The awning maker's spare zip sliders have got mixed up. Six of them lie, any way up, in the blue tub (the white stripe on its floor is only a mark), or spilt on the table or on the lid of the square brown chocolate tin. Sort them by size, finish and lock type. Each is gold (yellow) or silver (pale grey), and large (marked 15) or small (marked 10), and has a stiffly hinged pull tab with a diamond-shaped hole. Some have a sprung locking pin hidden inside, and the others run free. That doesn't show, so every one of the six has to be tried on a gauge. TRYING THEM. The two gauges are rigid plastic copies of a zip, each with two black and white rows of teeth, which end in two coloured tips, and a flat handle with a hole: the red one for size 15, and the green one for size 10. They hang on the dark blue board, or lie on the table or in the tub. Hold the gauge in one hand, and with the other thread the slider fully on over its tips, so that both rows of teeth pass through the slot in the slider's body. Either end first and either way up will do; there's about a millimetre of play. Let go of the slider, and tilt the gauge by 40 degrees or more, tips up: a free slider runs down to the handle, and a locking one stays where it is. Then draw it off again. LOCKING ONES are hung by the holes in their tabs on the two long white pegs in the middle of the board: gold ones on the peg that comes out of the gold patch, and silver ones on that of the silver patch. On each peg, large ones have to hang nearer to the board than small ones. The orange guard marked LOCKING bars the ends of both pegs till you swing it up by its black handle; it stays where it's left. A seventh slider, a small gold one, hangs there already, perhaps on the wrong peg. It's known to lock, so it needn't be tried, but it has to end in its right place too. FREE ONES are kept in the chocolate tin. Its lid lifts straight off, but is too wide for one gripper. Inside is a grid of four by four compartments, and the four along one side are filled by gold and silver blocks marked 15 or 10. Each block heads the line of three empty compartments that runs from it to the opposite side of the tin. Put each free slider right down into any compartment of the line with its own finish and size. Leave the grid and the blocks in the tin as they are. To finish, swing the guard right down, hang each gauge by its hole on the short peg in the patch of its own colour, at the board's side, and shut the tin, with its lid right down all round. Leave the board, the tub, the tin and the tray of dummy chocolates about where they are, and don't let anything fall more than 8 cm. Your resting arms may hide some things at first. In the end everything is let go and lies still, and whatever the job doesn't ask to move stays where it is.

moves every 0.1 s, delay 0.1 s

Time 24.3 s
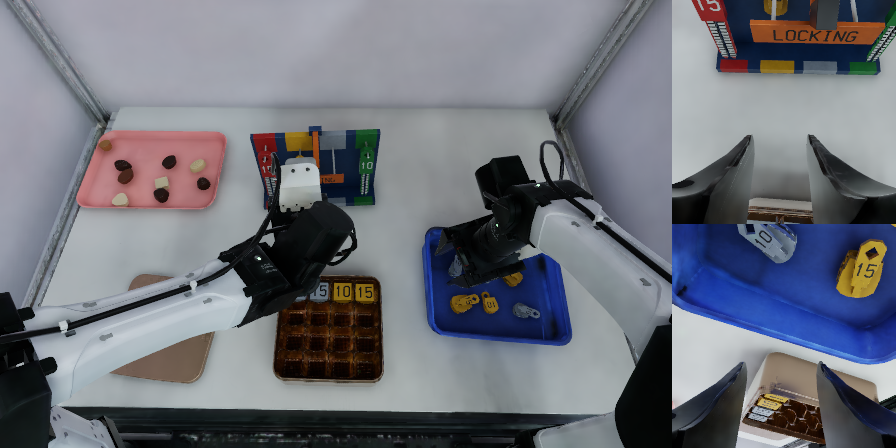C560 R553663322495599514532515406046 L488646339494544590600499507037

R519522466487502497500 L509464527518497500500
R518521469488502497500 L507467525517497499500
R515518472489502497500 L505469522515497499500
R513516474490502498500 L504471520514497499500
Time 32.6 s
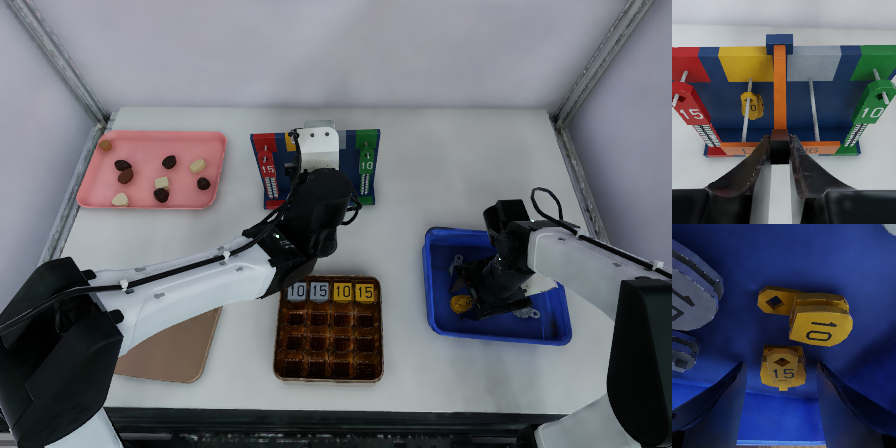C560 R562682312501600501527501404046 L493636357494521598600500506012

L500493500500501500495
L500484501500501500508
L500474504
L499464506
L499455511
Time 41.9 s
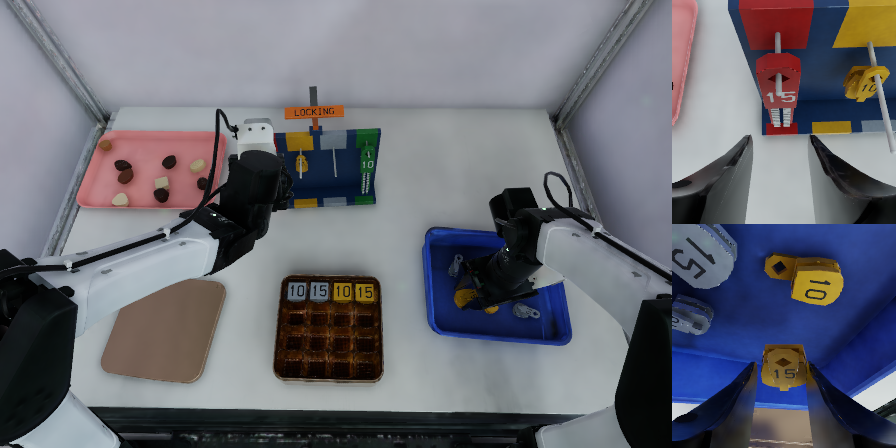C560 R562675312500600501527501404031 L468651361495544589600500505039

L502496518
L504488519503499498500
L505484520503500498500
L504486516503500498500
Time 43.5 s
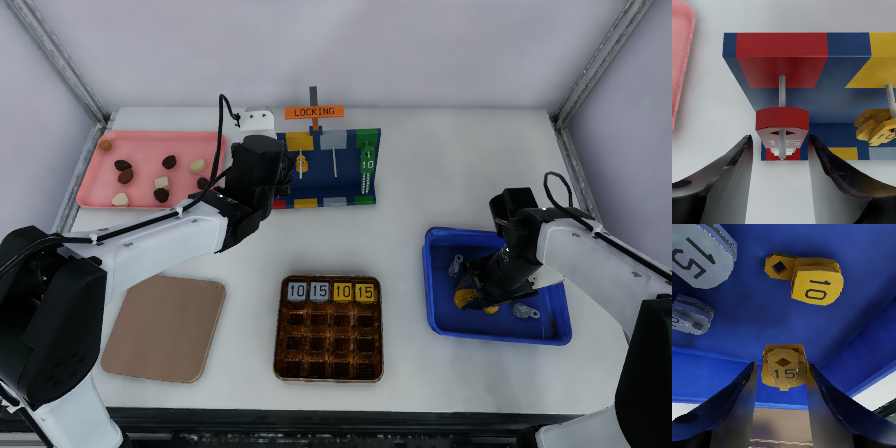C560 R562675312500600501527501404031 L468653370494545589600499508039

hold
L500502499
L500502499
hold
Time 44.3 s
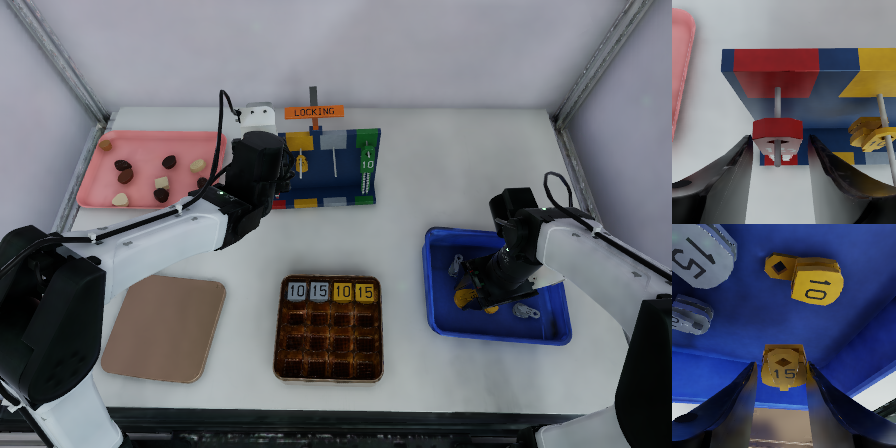C560 R562675312500600501527501404031 L468652371494544589600500507033

L500501500500500500474
L500500500500500500476
L500500500500500500476
L500500500500500500476
L500498498
L499496496
L500495488
L500494481
L501494473
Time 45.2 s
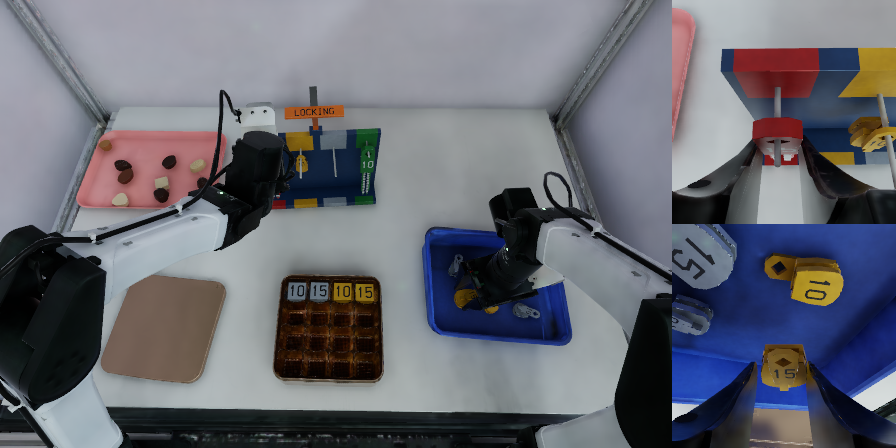C560 R562675312500600501527501404031 L468652371494544589600500507025

L499493468
L498494470
L498494474
L498493477502499500490
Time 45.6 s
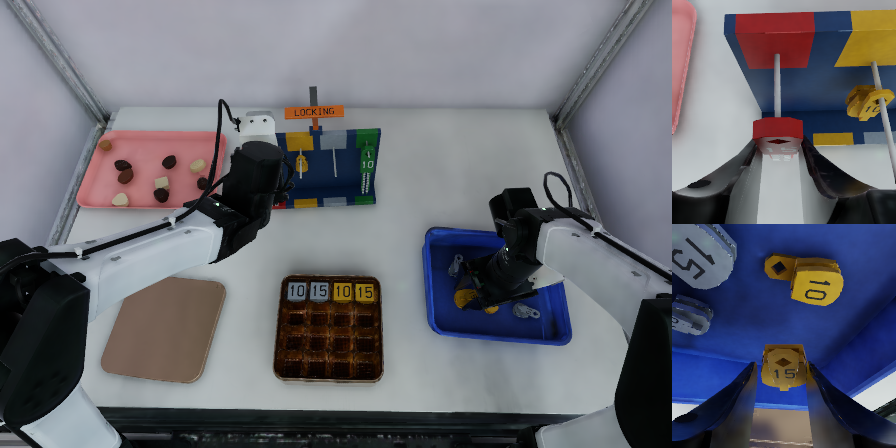C560 R562675312500600501527501404031 L469651365495545589600501505025

L498490479504501500490
L500482477509504502490
L504474478514506503490
L510465480520509506490
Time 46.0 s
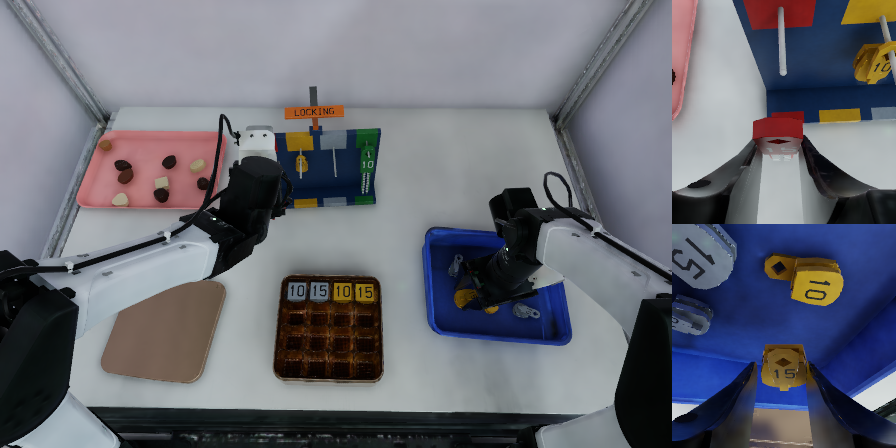C560 R562675312500600501527501404031 L468653358496546589600504503025

L514459483524511507490
L515457485526513509490
L513455486527513510490
L512453485527514511490
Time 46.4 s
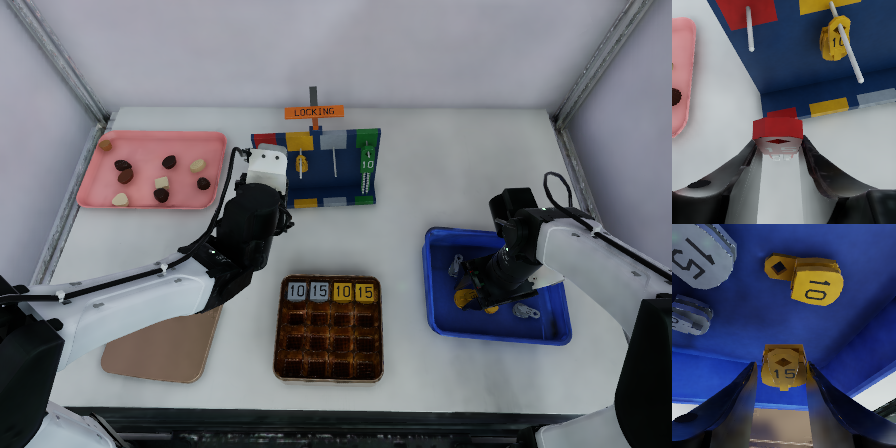C560 R562675312500600501527501404031 L472649352504533594599514491025

L513451483527515511490
R500490499502498501490 L513451481526516511490
R499481498505496502490 L514452480525517511490
R501467496508493503490 L514456479523517511490
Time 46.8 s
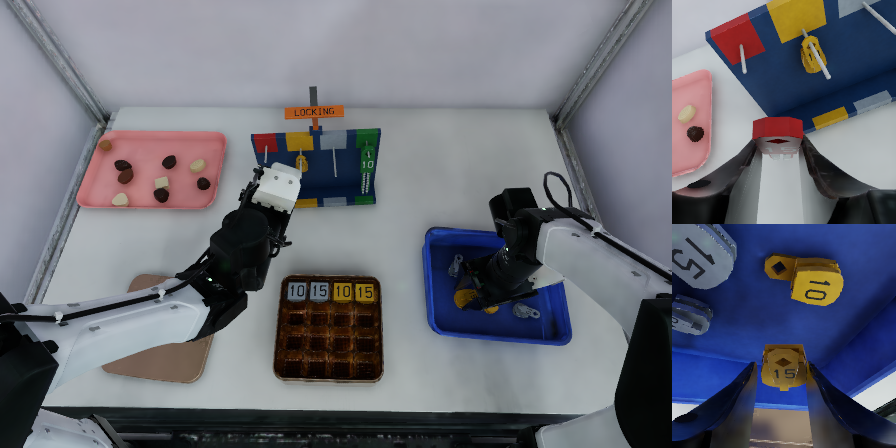C560 R562675312500600501527501404031 L474642348514516598593531482025

R503453495512491503490 L513459479522516510490
R505450494512491503490 L511464481519515508490
R506448494512490503490 L510466480518514507490
R505448494512489504490 L510468480517514507490
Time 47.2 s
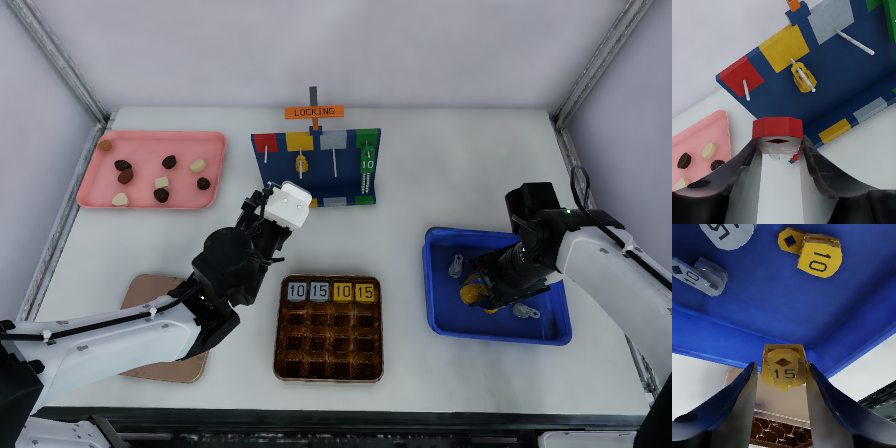C560 R563665311497599511534511407031 L477635344526504596585546475025

R505446495513487504490 L510469478517514507490
R502443494515486505490 L511468476518514507490
R499441494516485505490 L510468474518514508490
R497446494515486505490 L509470474518513507490
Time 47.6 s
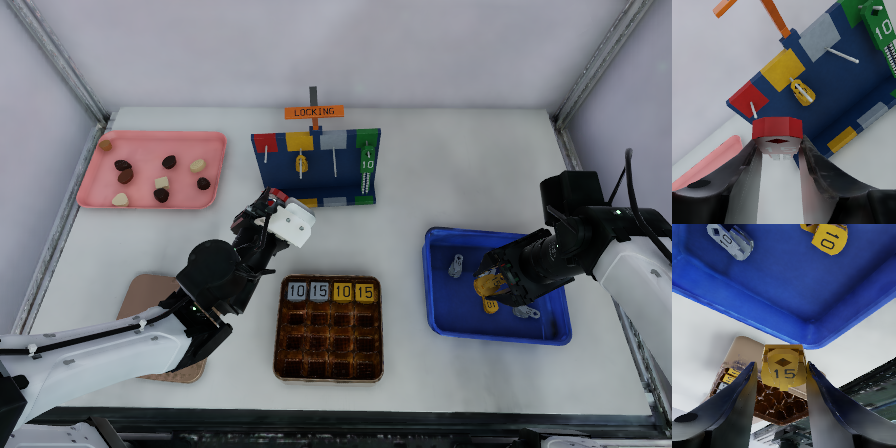C560 R564651310492597522543523413031 L479630340537497593577557472025

R493447494515486505490 L508469473519514507490
R489447494516485505490 L508469471520514507490
R488452495515486505490 L507472473518513506490
R484450496517486506490 L507470470519513506490
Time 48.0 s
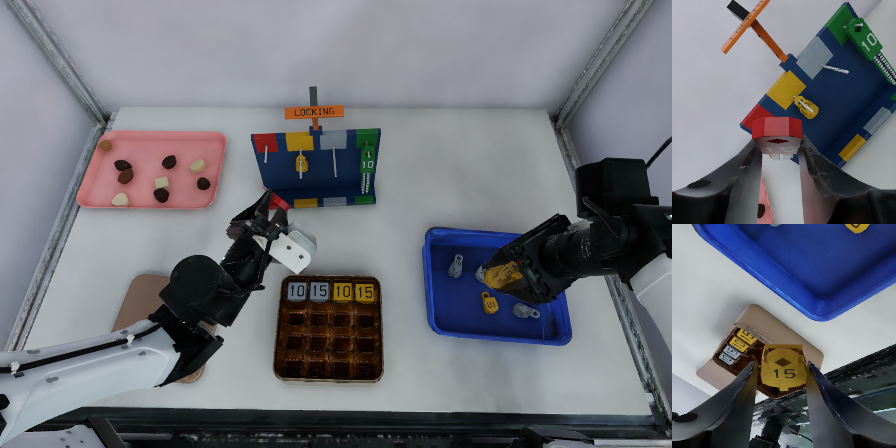C560 R563638309485593533552536422031 L480626335547490588567568472025

R480450496518485506490 L507469468520513506490
R480455497517487505490 L506473470519512505490
R475454497518486505490 L506473468520512506490
R469453497519485506490 L505473467521511506490
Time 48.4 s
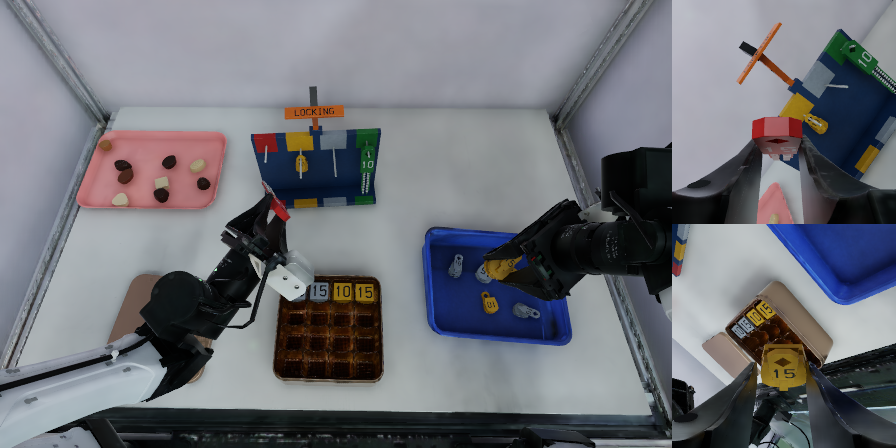C560 R559627308477588542558547434031 L482621329557483581558577476025

R470457497517486506490 L504475468520510505490
R467456498519486506490 L503473467521510504490
R465455499520486506490 L503473466522510504490
R466457501520487506490 L502476467520509504490
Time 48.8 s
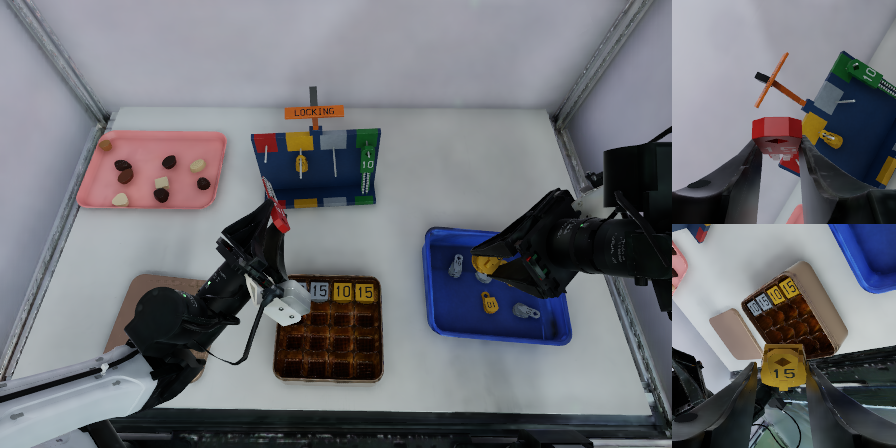C560 R551619307467582548564556447031 L483616323564476573550585484025

R463453504522487507490 L502475465521510504490
R462452506524488508490 L502475464522510504490
R464454506522489508490 L501478466521509504490
R462451506524489509490 L502479465522509504490
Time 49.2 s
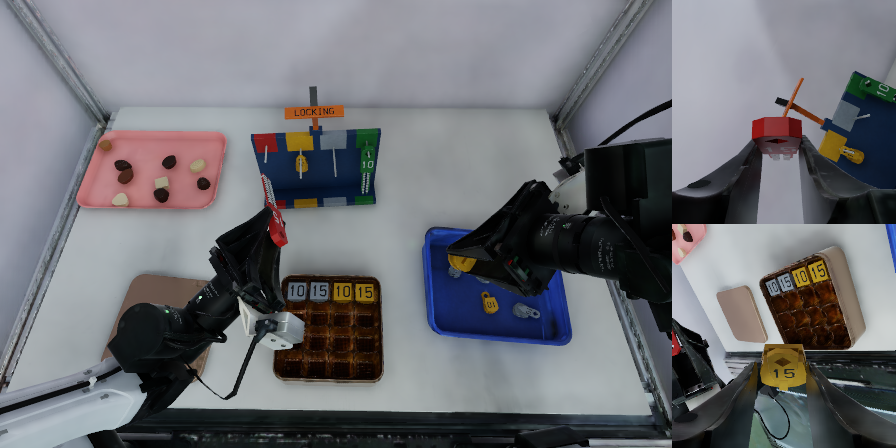C560 R541613305458575551569563465031 L484612316571470563543590495025

R462448506524489510490 L502479464522509504490
R465450506523490510490 L502481466520508503490
R465447506525490510490 L502480464522509503490
R464445507526489511490 L502480463523509504490
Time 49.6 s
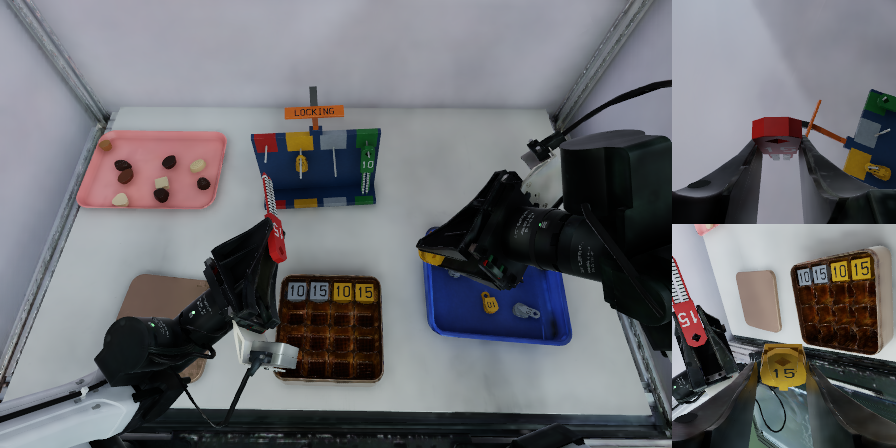C560 R531606305447566554569570482031 L485608309577464553538592507025

R468448506524491510490 L501484467520508503490
R467444506525490511490 L501484465521508504490
R467442506526489511490 L502484464523509504490
R472447506523491510490 L502488468519508503490
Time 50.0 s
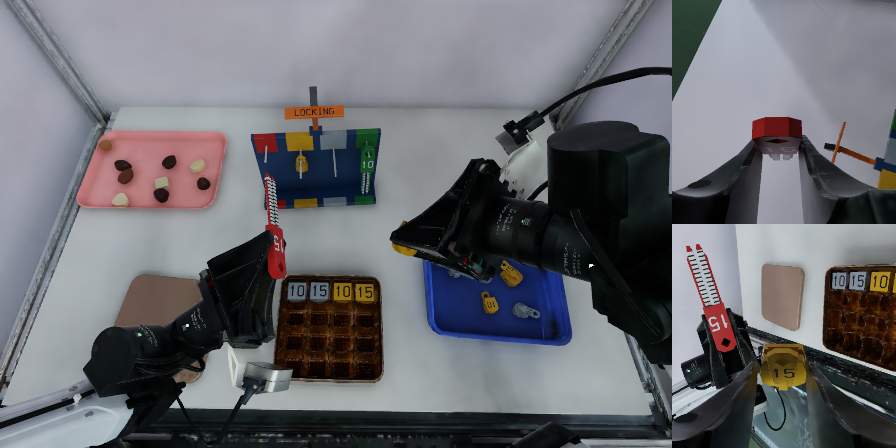C560 R521598305437555555566575500031 L486604302582461541533592522025

R470446506524489510490 L503488467521509504490
R468444505526487511490 L503488465522510504490
R472449504523489510490 L502490469519509503490
R471444501525486511490 L502490465520511503490
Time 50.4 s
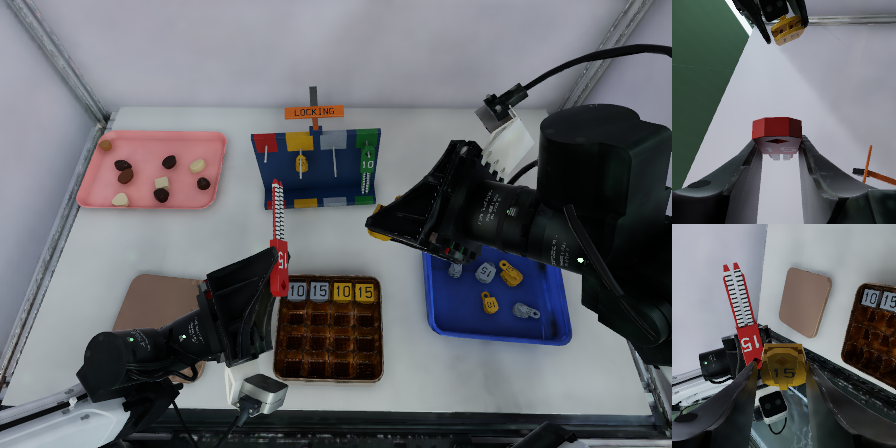C560 R514591305429544555561577517031 L488601295587459527531588535025

R471440499526485511490 L501492464521511504490
R475444498524487510490 L499493469518509503490
R476445496524486511490 L499493471518509503490
R479449495523487510490 L500494474516508503490
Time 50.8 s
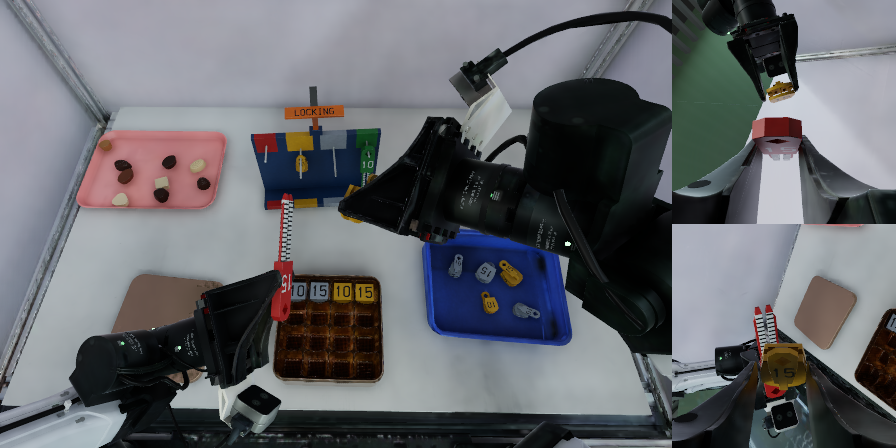C560 R507583306421533552555577534031 L490598288591460511531583547025

R480450494522487510490 L501496476515508503490
R482453494520489510490 L501495479513507502490
R486461490518491509490 L502493482512506501490
R489469488516492508490 L503491485511505500490
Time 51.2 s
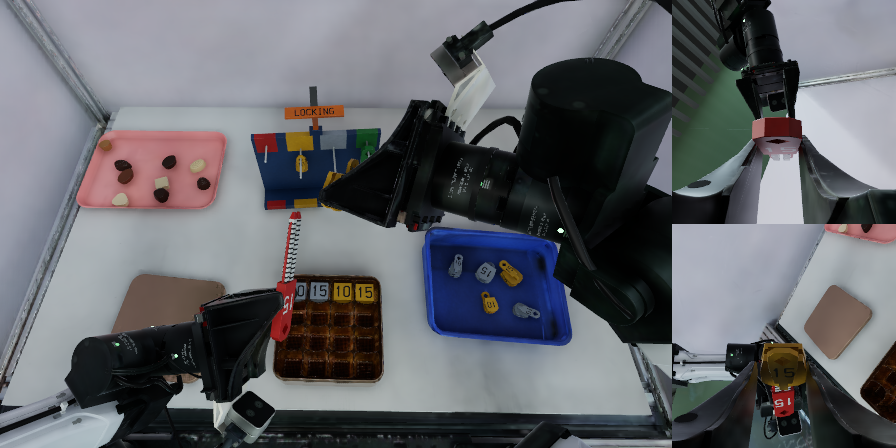C560 R502577306416525548548574547031 L491598282593463499532578554025

R491473487515493508490 L503489487510505499490
R492477487514494508490 L503488488509504499490
R493481487513495507490 L504490488509504500490
R494481485512495507490 L504491488509504500490
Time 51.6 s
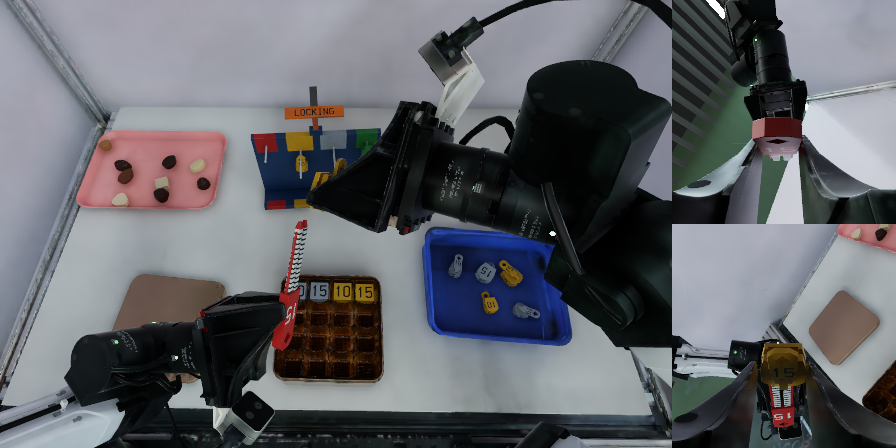C560 R499576304413521545544572553031 L492597280593464493533573559025

R496478485513495508490 L505492488508505500490
R498477488512497508490 L504494491505504500490
R500476491511498507490 L503496494502503500490
R500476492510498507490 L502497496
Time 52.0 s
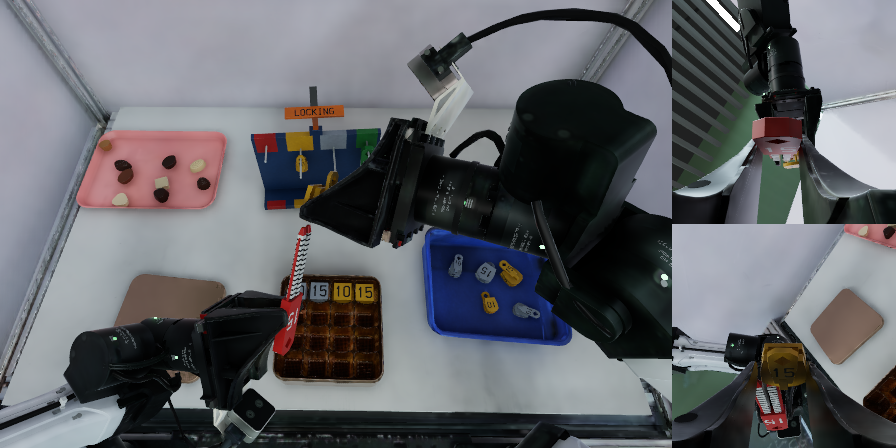C560 R497577302412519543542571556031 L493595278593464488535569563025

R501476494510498506490 L501497497
R501477494509499506490 L501497497
R501477494509499506490 L501497497
R501478494508499506490 L501497497
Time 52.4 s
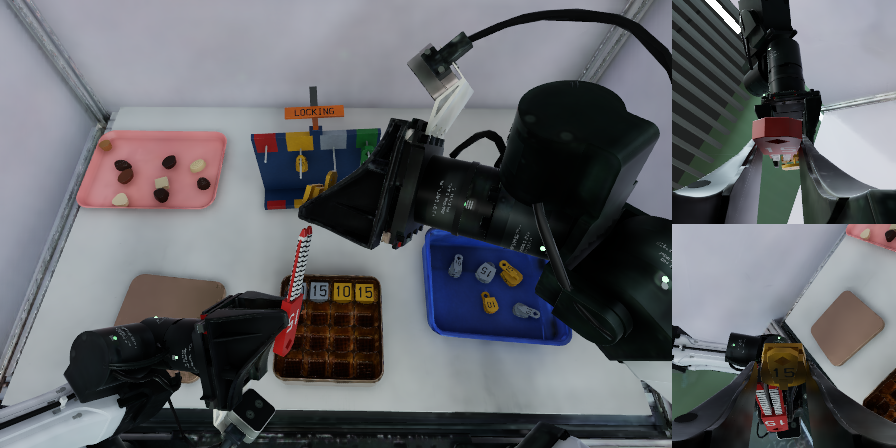C560 R497576302411517543541571558031 L493595277593465487535569564025

R501482495507499505490 L501498498
R500489498504499503490
R499497501
R498503502
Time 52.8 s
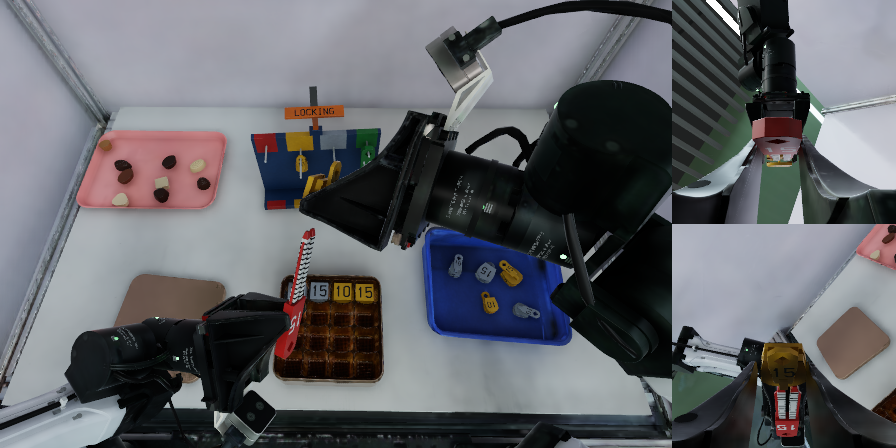C560 R498570300410509543537568563031 L493595277592465486536569563025

R498504501
R498504502
R498504502
R499504502
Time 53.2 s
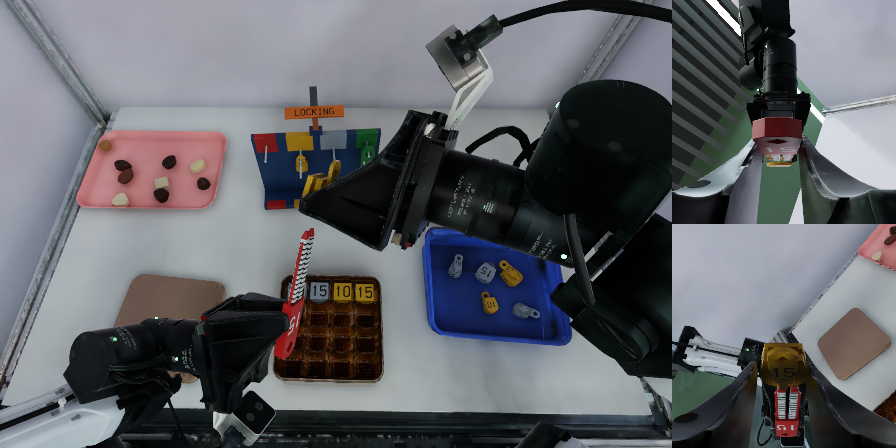C560 R498570300410509542536568564031 L493594277592464486536569563025

R499504502
R500502501
hold
hold
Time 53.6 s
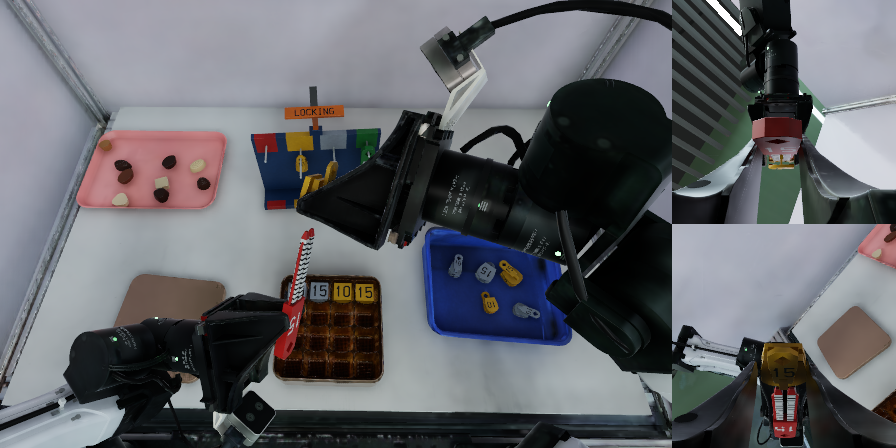C560 R497571300410510542537568563031 L493594277592464486536569563025

hold
R501503498
R500505496
R500507494499499499490
R500507494
R501507495
R501506495
R501505495
R501504495
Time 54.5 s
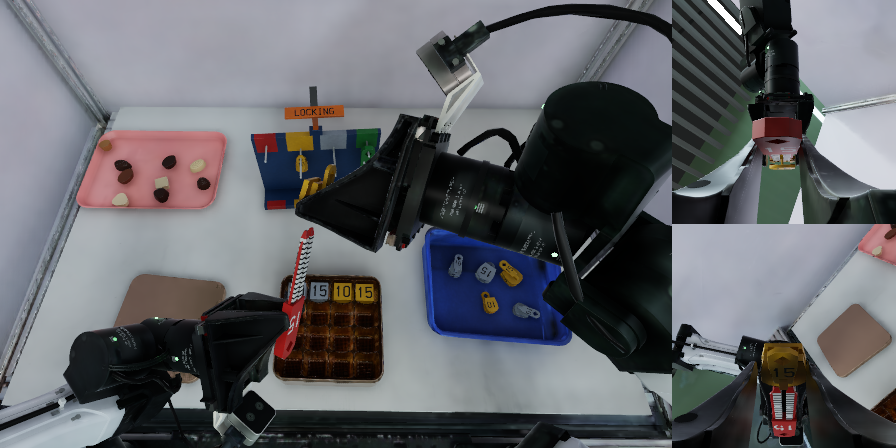C560 R497572300410510541537569563031 L493594277592464486536569563025

R502503495
R502502495
R502500497
R502499498
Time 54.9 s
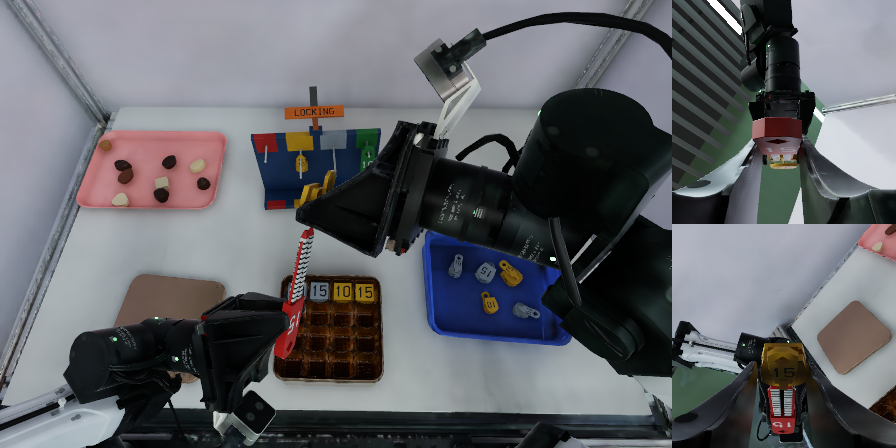C560 R497573299409511541537569563031 L493594277592464486536569563025

hold
hold
R499502501
R499502501
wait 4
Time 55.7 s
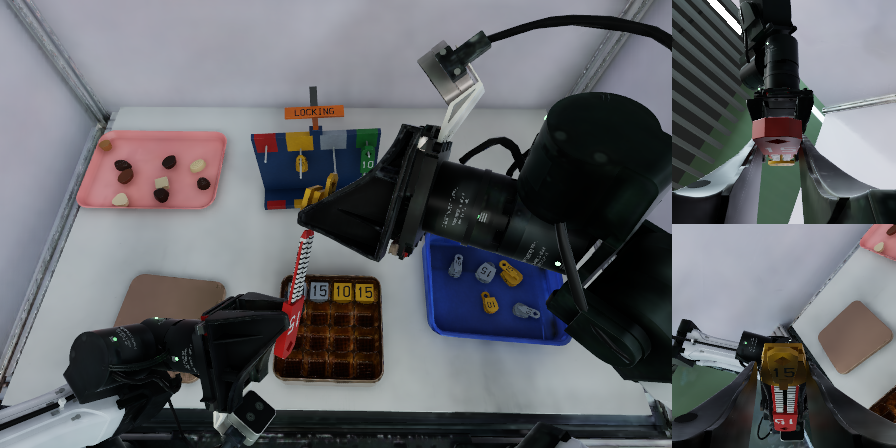C560 R497573298409511541536569563031 L493594277592464486536569563025

R499502501
R498504500499500499490
R498504498
R499503497
R500503497499500500490
R501503497
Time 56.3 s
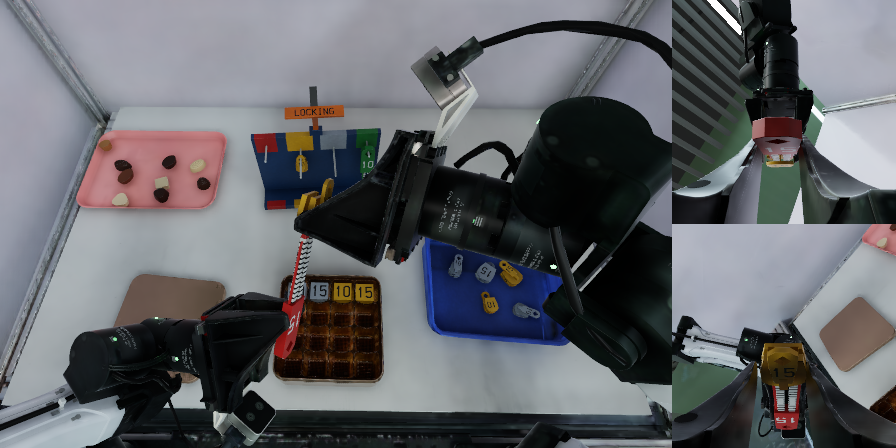C560 R496574297409512539536569563031 L493594277592464486536569563025

R501502497500500500490
R501500495
R501501495
R500502495
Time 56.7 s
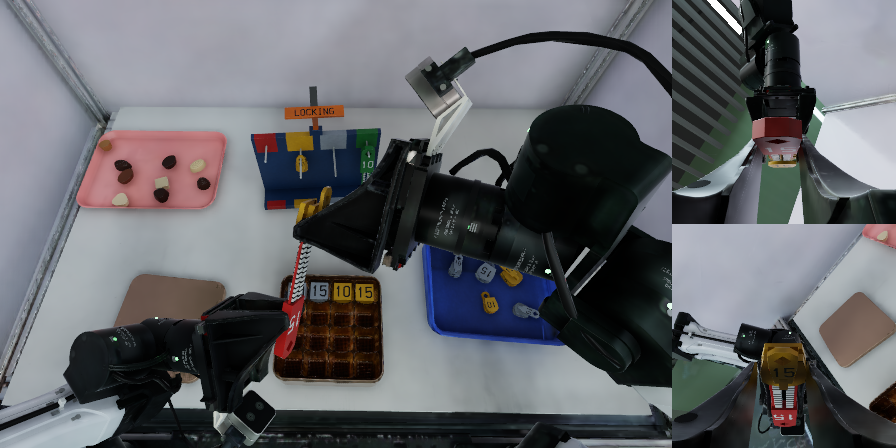C560 R496576296409513538536569563031 L493594277592464486536569563025

R500502495
R500501496
R499502495
R499502496
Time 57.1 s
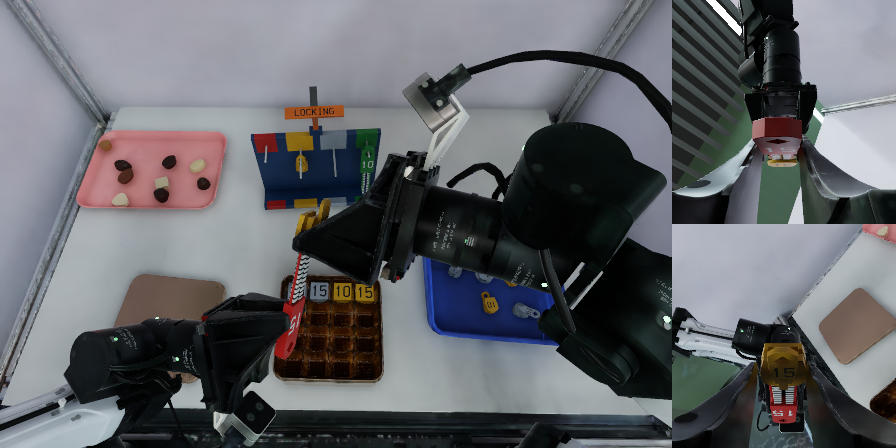C560 R496578295409513539537569563031 L493594277592465486536569563025

R499501497
hold
R500497501
R500496501
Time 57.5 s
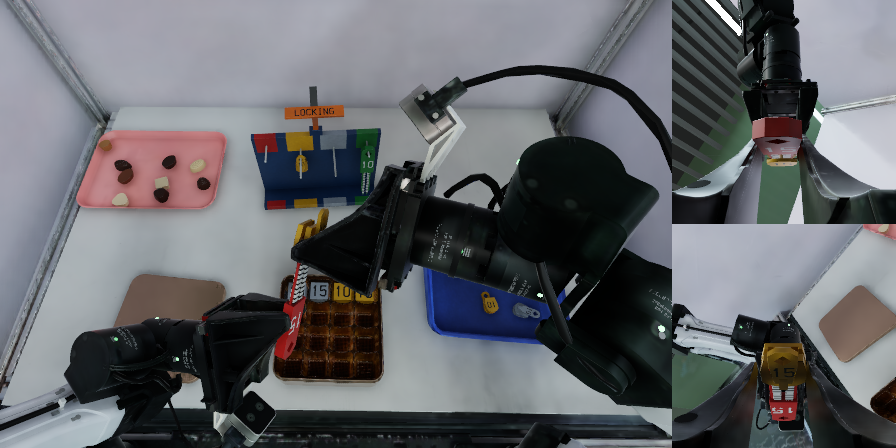C560 R496579293409514538537569563031 L493594277592465486536569563025

R500496501
R500496501
R500496501
R500496501
R500496501
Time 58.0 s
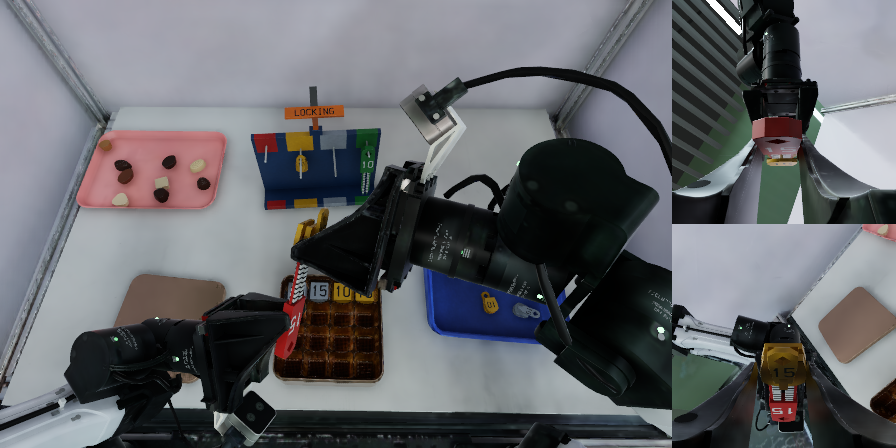C560 R496579293409513539537569563031 L493594277592464486536569563025

R500497501
R501497501
R501497501
R501497500
R501498500
hold
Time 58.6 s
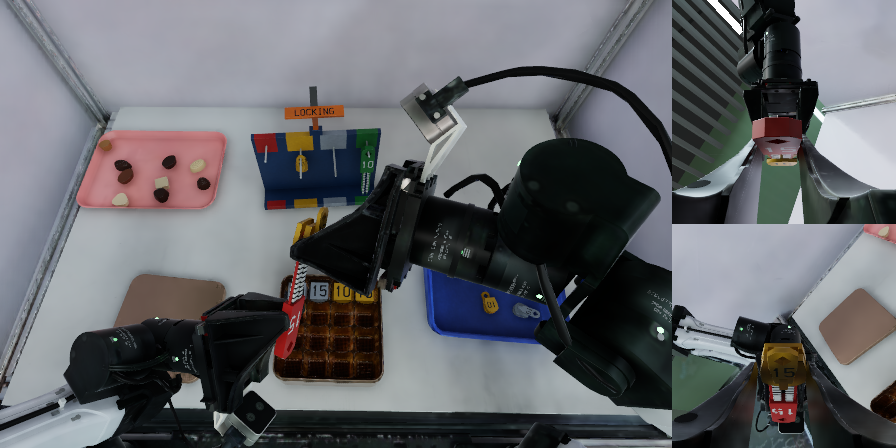C560 R495579293409512539536569563031 L493594277592464486536569563025

hold
R500501498500500501507
R499504495
R499506493
R498508492499501501500
R497509492
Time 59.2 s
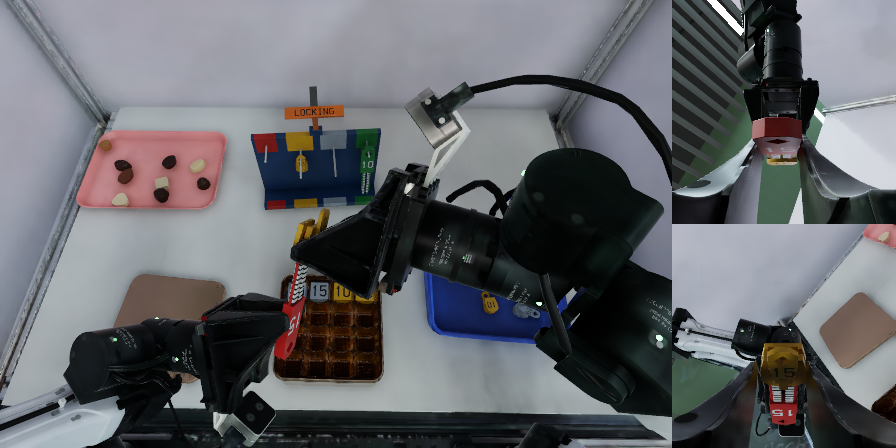C560 R496579293409510541536568563031 L493594276592464486536568563025

R496511492
R496512492
R496511492
R496511492
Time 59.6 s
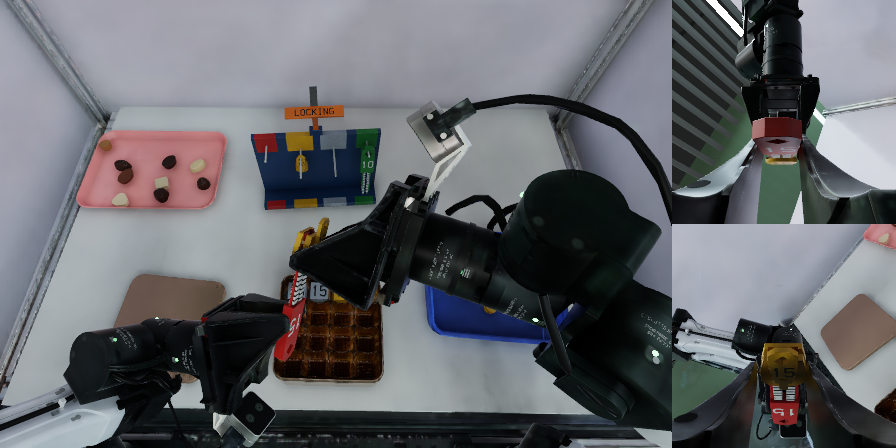C560 R495580291410509542536569563031 L493594276592465485536568563025

R496510493
R497509494499498498500
R497508495498498498500
R497507495498498498515
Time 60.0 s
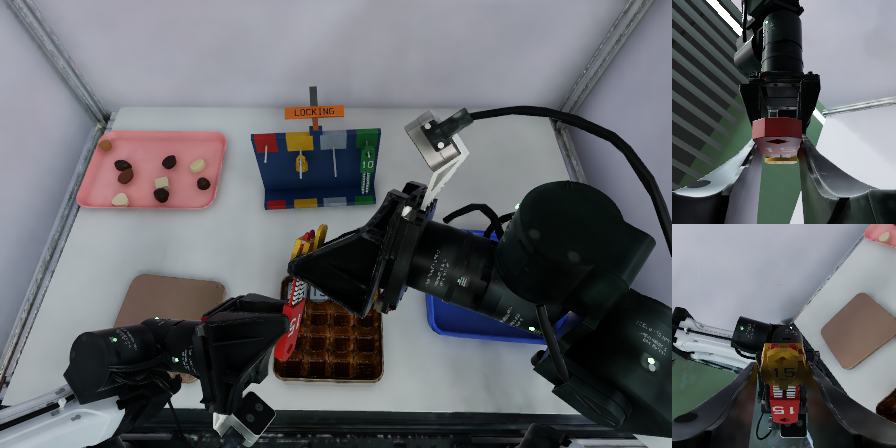C560 R495581291410509542536569563031 L493594276592465485536568563025

R497507495498498498515
R497507495498498498512
R498507497498498498500
R499507499
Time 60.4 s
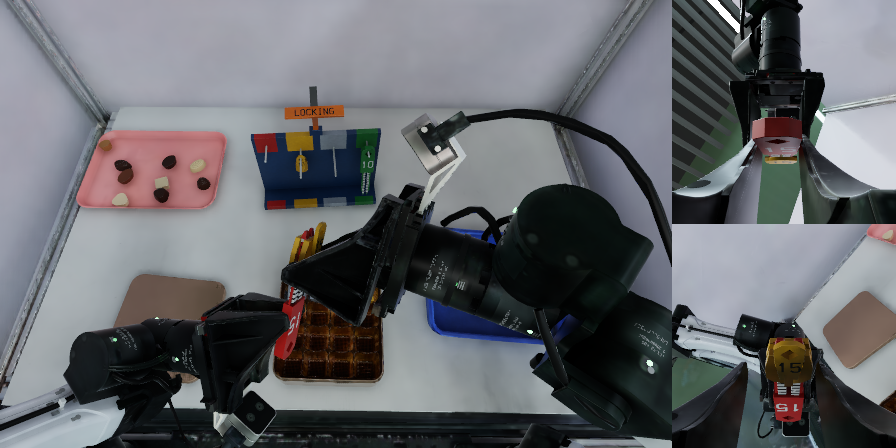C560 R494581290409509541535569563045 L493594277592464486536568563025

R500506499
R500506500
R500505500
R500504500
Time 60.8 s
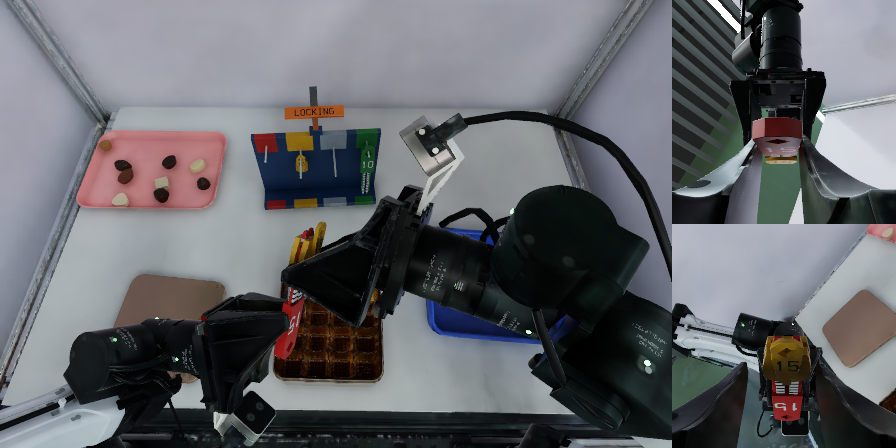C560 R494582289409509541535569563045 L493594277592464486536568563025

R500504500
R500503500
hold
hold
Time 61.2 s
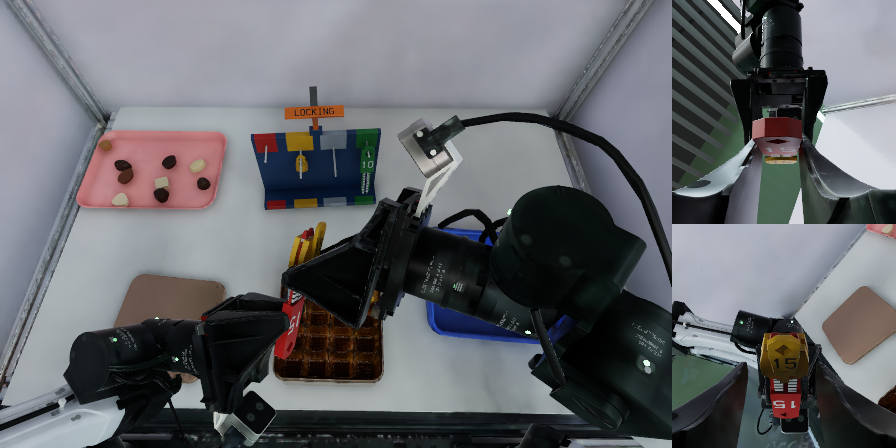C560 R494582289409510540536569563045 L493594277592464486536568563025

hold
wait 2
R501498503501502501500
R502496505502504502500
R502495506502505503500
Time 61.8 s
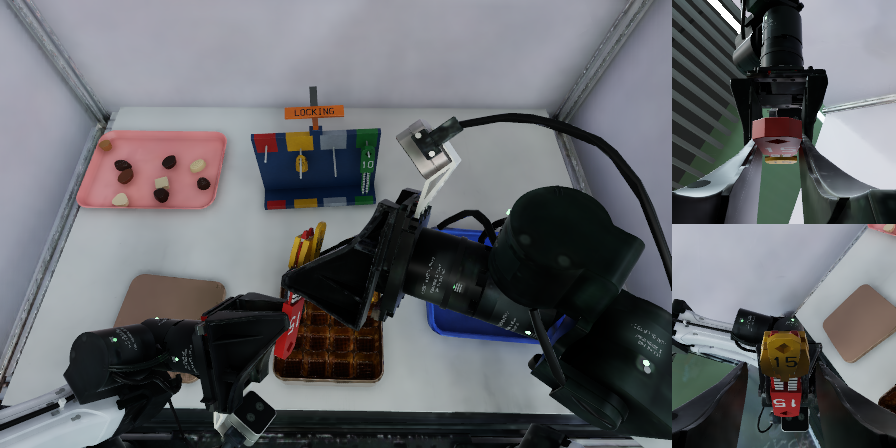C560 R494583289409511540535569563045 L493594277592464486536568563025

R503493506503506504500
R503489506504506505500
R504486506504506505500
R504484505505505505500
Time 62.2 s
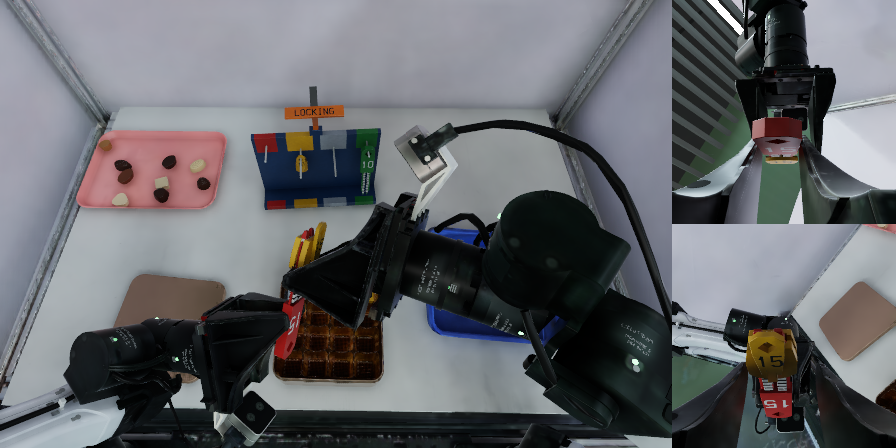C560 R494585290410512541537570561045 L493594277592464486536569563025

R503485504504504505500
R503485504504504505460
R503486503504504505460
R503487504504504504467 L499499499
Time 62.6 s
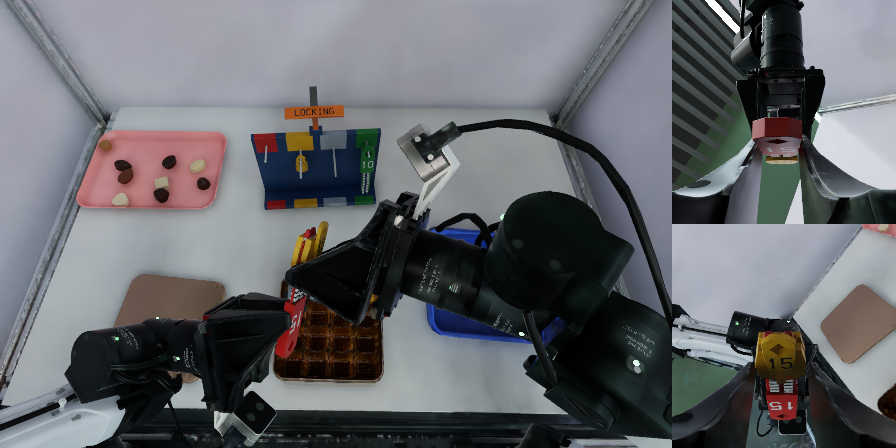C560 R494584290410511542537570561032 L493595277593465487535570562025

R503488504504504503471 L498498498
R503488503504503503471 L498498498
R503489503504503503471 L499498497
R502493500503502502507 L499498498
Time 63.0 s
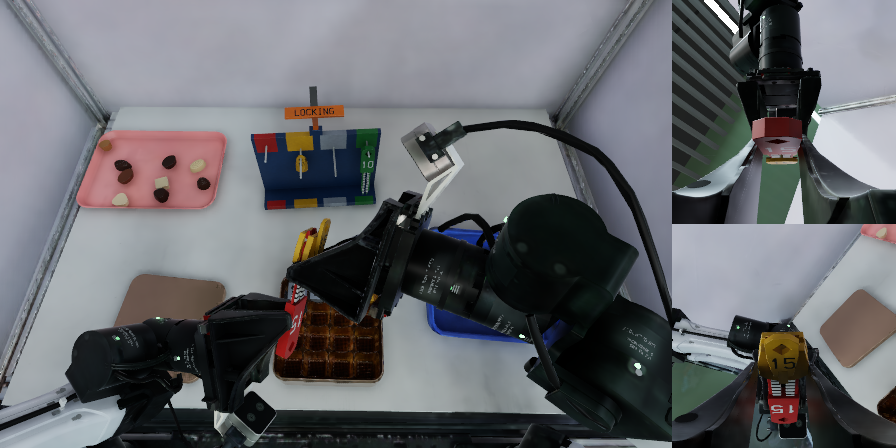C560 R495583290411509544537570561030 L493595277593465486536570562025

R500497497 L499498499
R499502495 L498498500
R499505494
R498506494
